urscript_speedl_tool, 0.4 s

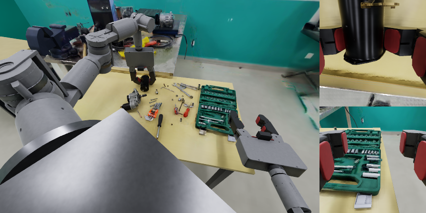R 423 547 416, 20 28 94, 98 0 -21, 106. L -129 669 842, -2 99 14, -100 -2 3, 40. Base. Head 46 48. Camera 690, 0 75 67, 100 0 0

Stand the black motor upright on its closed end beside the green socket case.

speedl(in_tool([0.000, 0.000, 0.000, 0.00, 0.00, 0.00]), a=5) # right
rq_move(0) # right
speedl(in_tool([0.001, -0.003, 0.000, 0.01, 0.00, -0.01]), a=5) # left
rq_move(190) # left
set_base([0.000, 0.000, 0.000])
set_head([0.00, 0.00])
